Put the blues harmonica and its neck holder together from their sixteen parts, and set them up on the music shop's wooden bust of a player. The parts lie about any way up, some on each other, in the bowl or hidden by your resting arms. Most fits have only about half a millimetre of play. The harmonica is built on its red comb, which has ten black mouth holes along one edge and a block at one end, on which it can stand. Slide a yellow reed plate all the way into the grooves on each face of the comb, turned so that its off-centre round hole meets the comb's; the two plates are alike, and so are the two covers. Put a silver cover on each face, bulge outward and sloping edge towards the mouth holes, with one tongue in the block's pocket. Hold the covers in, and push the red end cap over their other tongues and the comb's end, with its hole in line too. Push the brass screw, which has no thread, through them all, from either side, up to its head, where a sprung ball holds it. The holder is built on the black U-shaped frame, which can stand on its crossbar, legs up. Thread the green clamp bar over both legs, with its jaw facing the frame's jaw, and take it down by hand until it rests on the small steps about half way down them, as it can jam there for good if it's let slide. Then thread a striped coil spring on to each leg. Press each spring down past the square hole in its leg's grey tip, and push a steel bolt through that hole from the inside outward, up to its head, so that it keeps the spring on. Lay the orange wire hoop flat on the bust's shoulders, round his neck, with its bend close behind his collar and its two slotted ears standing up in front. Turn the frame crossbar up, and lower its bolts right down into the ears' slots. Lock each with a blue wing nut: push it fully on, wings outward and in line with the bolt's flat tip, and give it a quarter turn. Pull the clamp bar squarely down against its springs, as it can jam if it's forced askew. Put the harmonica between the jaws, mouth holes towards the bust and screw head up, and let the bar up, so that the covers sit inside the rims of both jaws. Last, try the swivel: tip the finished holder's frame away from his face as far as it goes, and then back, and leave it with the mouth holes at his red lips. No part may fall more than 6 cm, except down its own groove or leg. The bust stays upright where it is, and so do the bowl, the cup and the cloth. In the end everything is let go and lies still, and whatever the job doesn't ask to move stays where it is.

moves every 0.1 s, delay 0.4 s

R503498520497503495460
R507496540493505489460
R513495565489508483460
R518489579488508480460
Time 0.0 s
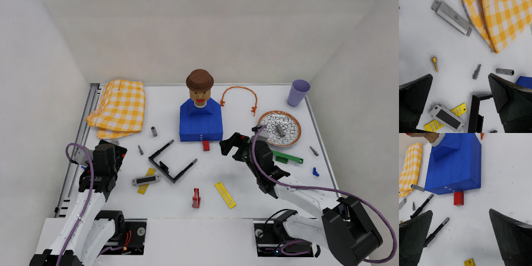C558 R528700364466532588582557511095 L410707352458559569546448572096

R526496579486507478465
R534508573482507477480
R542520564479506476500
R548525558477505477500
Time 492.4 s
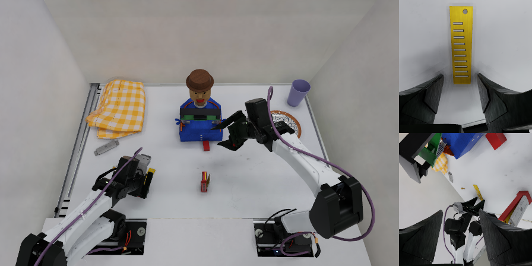C558 R512682362439566544538573443061 L436729329516587547595500468058

L500499500500500500471
L500500500500500500471
L500500500500500500471
L500499500
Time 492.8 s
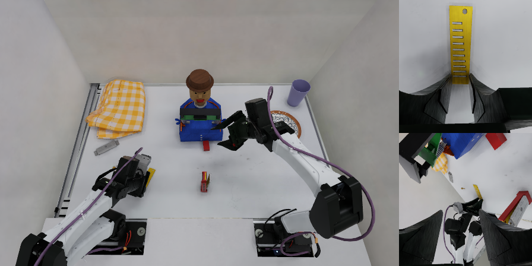C558 R512682362439566544538573443061 L436729329516587547594500467030

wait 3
L500489500
L501478500
L506460511502505506490
L512445524505509511490
L524439540510515519490
L529444547512517526490
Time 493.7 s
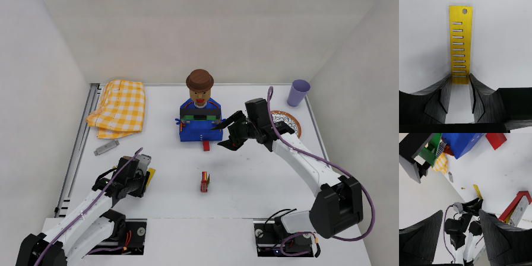C558 R512682362439566544538573443061 L436729328516587546594500467030

L536452547514517530490
L540453548517516530490
L547452544521514527490
L553452540523514526490
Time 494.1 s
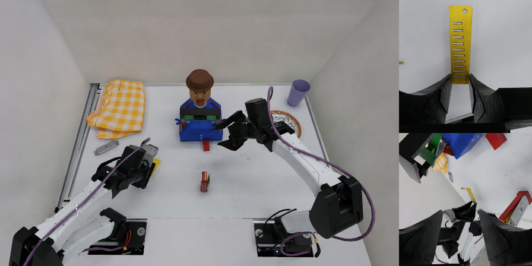C558 R512682362439566544538573443061 L444714336517585549588509454030

L557457531523512524490
L558460524523511522490
L550465516522508519490
L542468511520506516490
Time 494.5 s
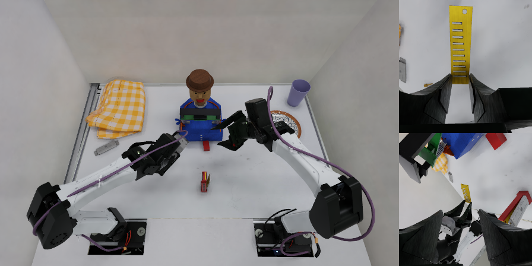C558 R512682362439566544538573443061 L462703347508582557570537438030

L530469506517503512490
L522469502513500509490
L509474503510498506490
L501480504508496504490
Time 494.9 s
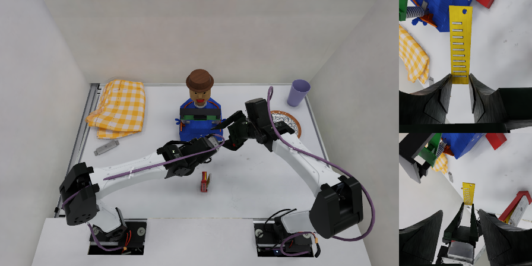C558 R512682362439566544538573443061 L484695351506571570549559436030

L493487505506495503490
L493490506505495503490
L495490506505496502490
L496490506505496501490
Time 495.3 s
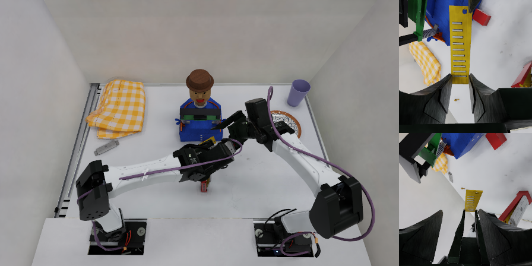C558 R512682362439566544538573443061 L493690350506565576542567439030

L497491505504496500490
L498493504503497500490
L499497502
hold
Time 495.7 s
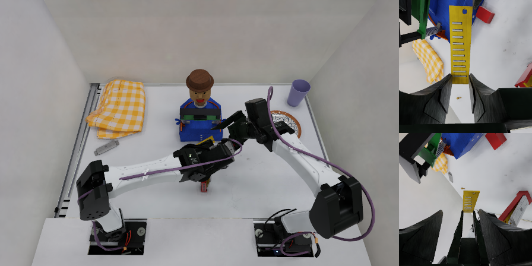C558 R512682362439566544538573443061 L492689351503564577541569441030

hold
hold
hold
hold
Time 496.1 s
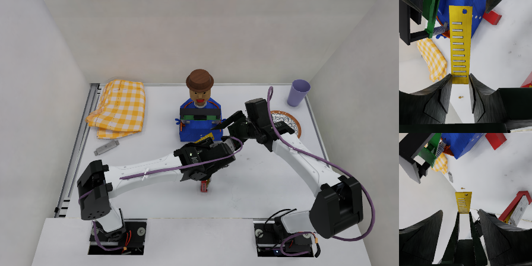C558 R512682362439566544538573443061 L491686352501561579542572444030

R501504501499499501500
R501508503
R499509503499498501500
R495507504
R493504504501498502500
R493502505502498502500
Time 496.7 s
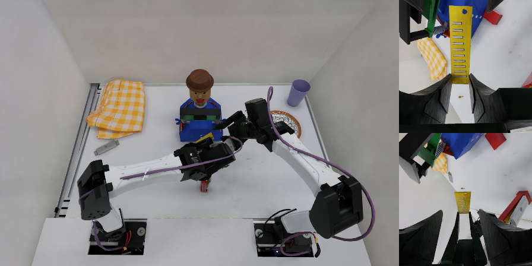C558 R513683362439567543538572442061 L491686352501561579542572444030

R493502504501498502500
R492502504
R492503504
R491502504
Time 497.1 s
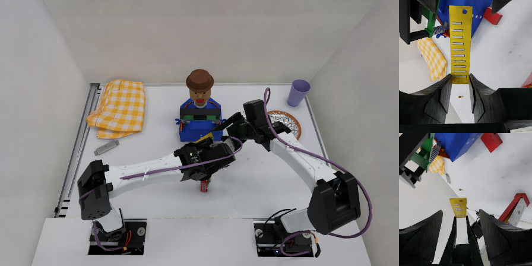C558 R512686363440568542539571441061 L491686352501561579542572444030

R491502504
R491502504
R492502505
R492503505
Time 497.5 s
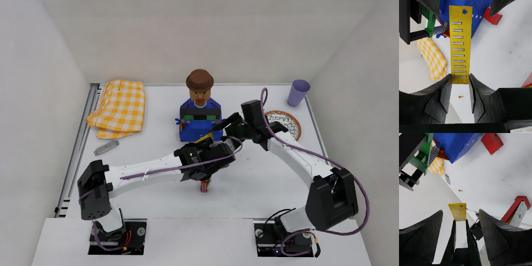C558 R511688364439568542539571442061 L491686352501561579542572444030

R494502504
R496500503
R498498503
R499498503
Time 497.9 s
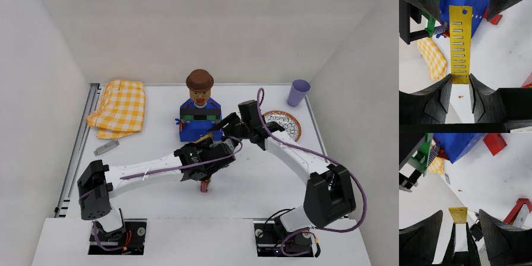C558 R508689365438567541540572443061 L491686352501561579542572444030

R499499502
R499499502
R499499502
hold
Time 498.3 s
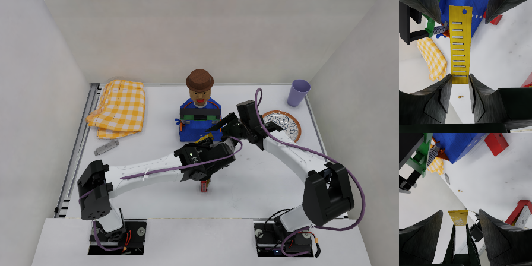C558 R507690365438567541540572443061 L491686352501561579542572444030

hold
hold
R500499500500500500460
R500499500501500500460
R500499500501500500460
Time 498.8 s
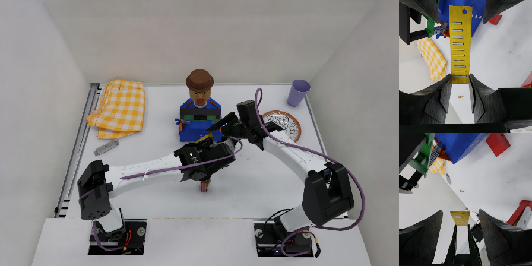C558 R507690365438566541539572443061 L491686352501561579542571444030

R500499500501500500470
R500499500501500500470
R500499500501500501470
hold
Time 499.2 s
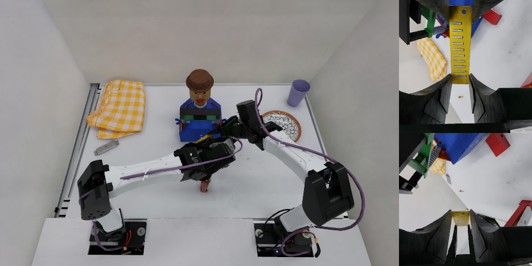C558 R507690365438566541539572442030 L491686352501561579542571444030

hold
R500498500
R500497500
R500497500
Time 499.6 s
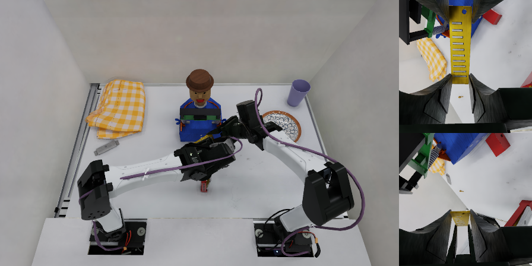C558 R507690365438566541538572442030 L491687352501561579542571444030

R500497500
R500498500
R500497500
R500497500
R500498500
R500497500
R500498500
R500498500
R500498500
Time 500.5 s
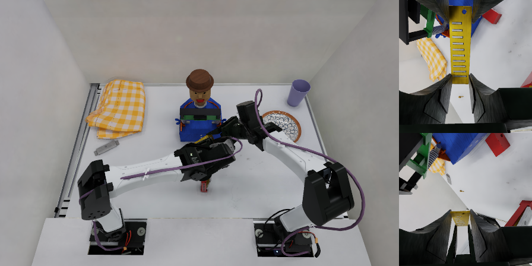C558 R507690365437566542538572442030 L491687352501561579542572444030

R500498500
R500498501
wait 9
L500499500500500499529
L500499500500500499529
L500499500500500499527
hold
hold
hold
hold
hold
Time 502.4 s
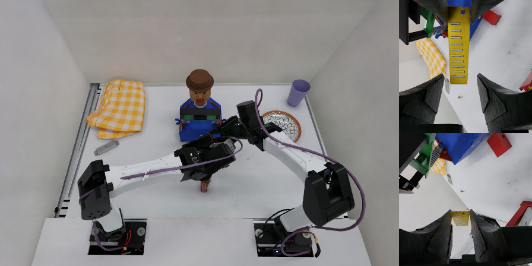C558 R507690366437565543538573443030 L492687352501561579542571444058

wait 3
L499492490
L500484480
L483495475490502497500
L466505474481504494500
L457524477470510486500
L455542477463516481500
L479554471461526474500
L507556464463535466500
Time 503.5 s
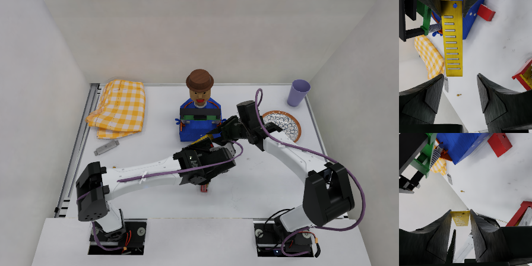C558 R507689366437565543538573443030 L491686347504564576542568440058

L529549458468540459500
L538539455473542455500
L544525462483542450500
L547515470490542445500
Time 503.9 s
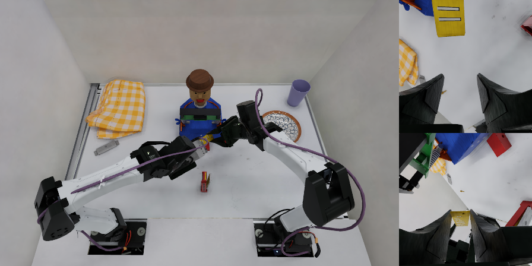C558 R507690366437566542538573443030 L472696341522583551548536420058

L551508492505537443500
L554503511517531443500
R501491497509492498490 L555499512520524453500
R502482494519484497490 L555492509520520461500
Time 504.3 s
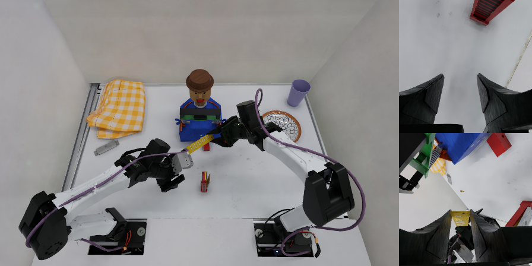C558 R507690366437566542538573443030 L474713330562577515529495405058

R501471490532475495490 L544486507517515470500
R500461485542469494490 L531484503513511479500
R498454483551464493490 L520481500509508485500
R495451482557462493490 L512483499506506490500
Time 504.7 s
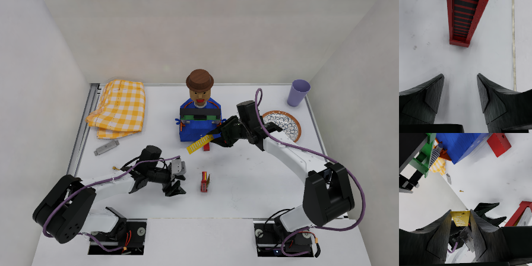C558 R507689365437565542540574446030 L484722329589546500506488401058

R492452481561461493490 L507492495502505494500
R489453479563461493490 L504498493499505497500
R485459475559463494490 L503502492498505498500
R484466473555466495490 L502504492497504500500
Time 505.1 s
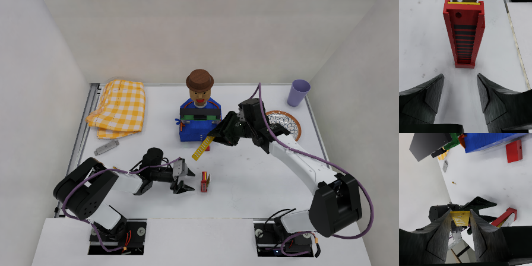C558 R508680361429555544555582487030 L492720332596529498498500400058

R485476474546471496490 L501504494498503500500
R487485475539475497490 L501502497
R489495478530479497490
R491502480523483497490 L499502500
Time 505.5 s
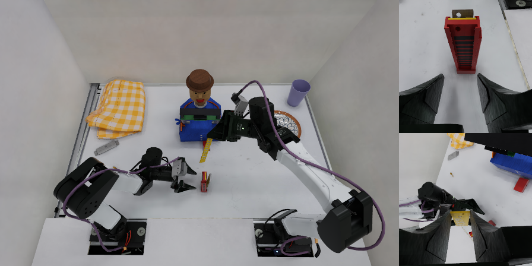C558 R506667355417537541555568549030 L493718331597525496495502400058

R492507482518486498490
R493510483515487498490
R494510483513488498490
R493509482513488499490
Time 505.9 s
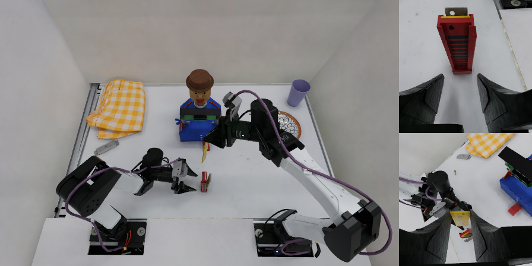C558 R502659348409526532541541581030 L494718330597525493493501400058

R493510481512488499490
R494511480512488499490
R494511480511488499490
R494512480511488499490
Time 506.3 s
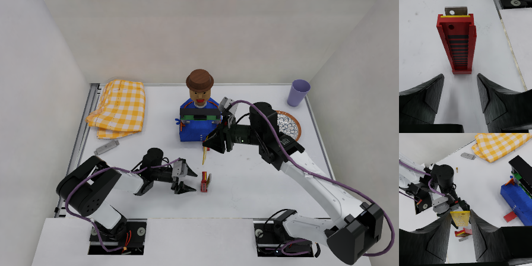C558 R501659344407525525532528591030 L494718330597525493493501400058

R494513479511487499490
R494514479511487499490
R495516480510488499490
R495517480510488499490
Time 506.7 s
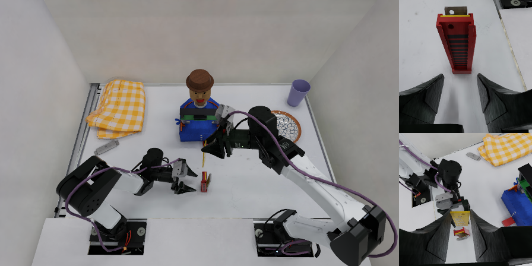C558 R499660339405524518523517596030 L493718330597525493493500400058

R496520485507491500490
R496522489505493500490
R497524493502496500490
R497523495501497500490
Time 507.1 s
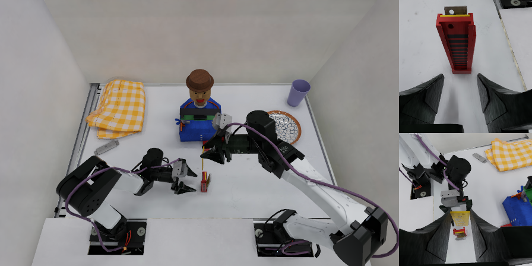C558 R498661334403523511512506599030 L493718330597525493493500400058

R497518495
R497512496
R497509496
R497508495
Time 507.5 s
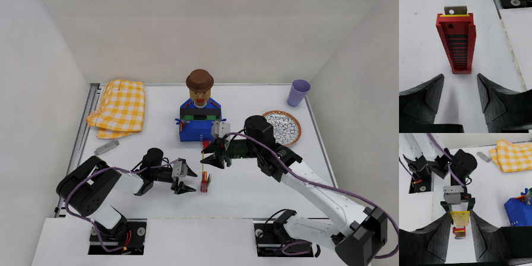C558 R498665332403524507507502600030 L493718330597525493493500400058

R498509495
R498510495
R499509496
R499504497
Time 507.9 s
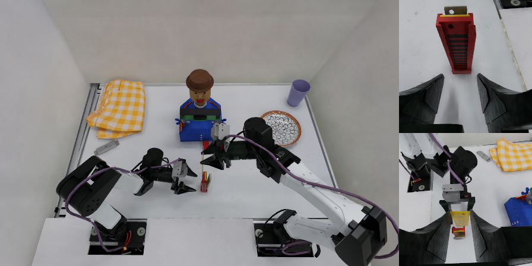C558 R498667332403524507507501600030 L493718330597525493493500400058

hold
hold
hold
hold
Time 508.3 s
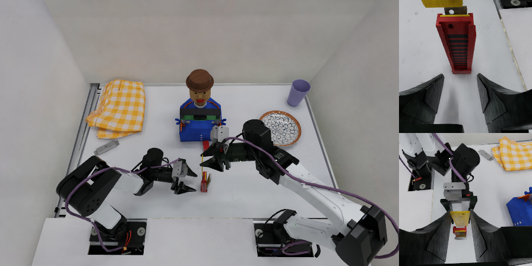C558 R497669331403524505506501600030 L493718330597525493493500400058

hold
hold
R501502500 L504500500
R501503499 L506500499500499501500
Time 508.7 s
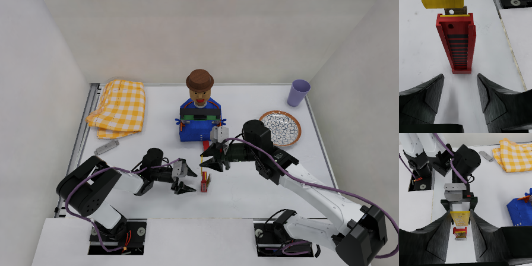C558 R497669331403523505505501600030 L493718330597525493493500400058

R501504499 L509501499
R501504498 L511501499500500501505
R501503498 L512501501
R500502498 L512501503
R500502499 L514501504
R500502499 L515500506
R501503499 L517498507
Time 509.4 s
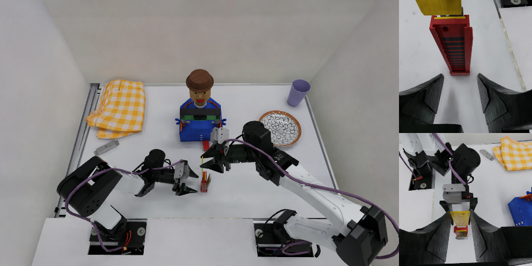C558 R497670330403524505505501600030 L495719329596527493493501400060

R501503499 L518496509501499497500
L518495509501499497500
L518495509501499497500
L516493509502499497500
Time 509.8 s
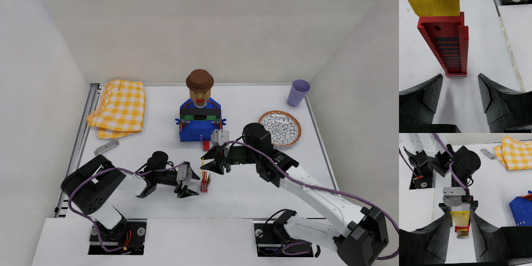C558 R498671330403524504505501600030 L497721327596529493493499400062

L513493509502499497500
L510493508502499497500
L509493508
L509494507
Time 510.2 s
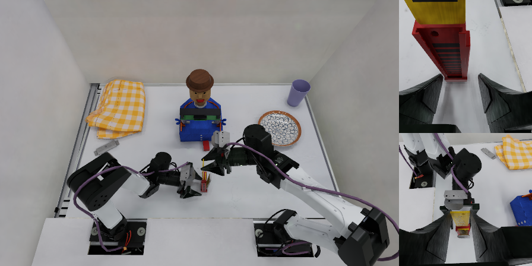C558 R498672329403523504505501600030 L499722327596529493493499400062

L509495506
L508495506
L505496504
L502497502
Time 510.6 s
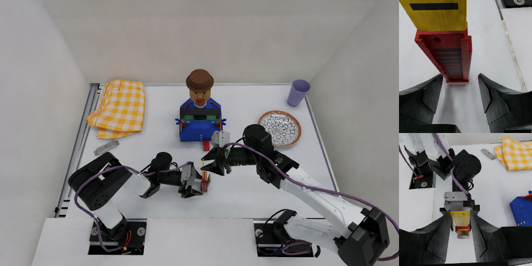C558 R498671329403523504504501600030 L500722328596528494493500400062

hold
hold
hold
hold
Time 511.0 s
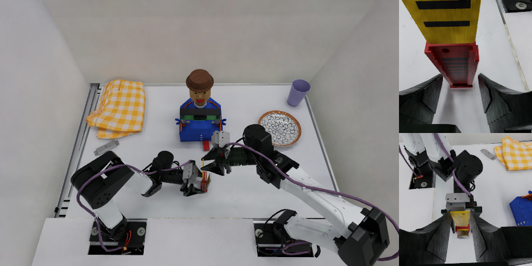C558 R498671329403523504505501600030 L502721329596526494494501400062

L500501499500500500468
L500501499500500500468
L500501499500500500477
L499501499500500500491
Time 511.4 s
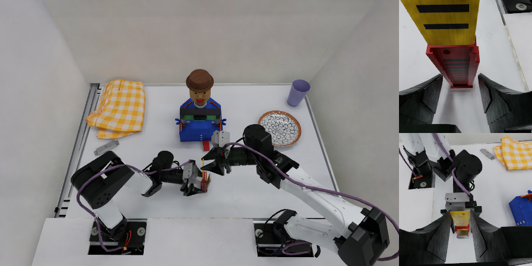C558 R498672329403523505505501600030 L502720329596526494494501400062

L500501499500500500491
L499501499500500500491
hold
hold
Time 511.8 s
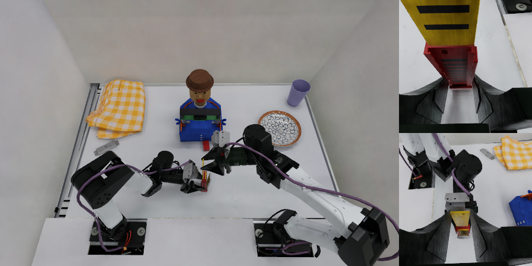C558 R498672329403523505505501600030 L502720329596526494494501400040

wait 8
R500501502
R500501504
R500501504
R500500503
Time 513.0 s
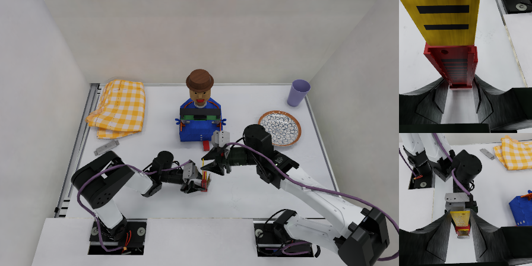C558 R498672329403523505505501600030 L502720329597526494494501400040

R500497503
R501497502
R501497502
R501497502
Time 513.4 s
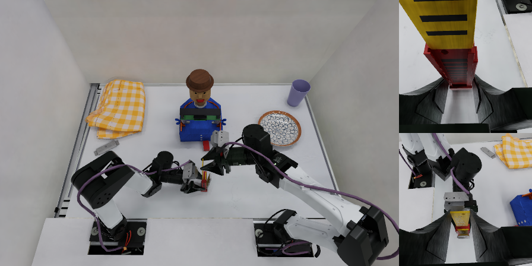C558 R498673330403524505505502600030 L502720329597525494494501400040

R501497502
R500497501
R500497501
R500497500
R500497500
R500497500
R500497500
R500497501
R500498501
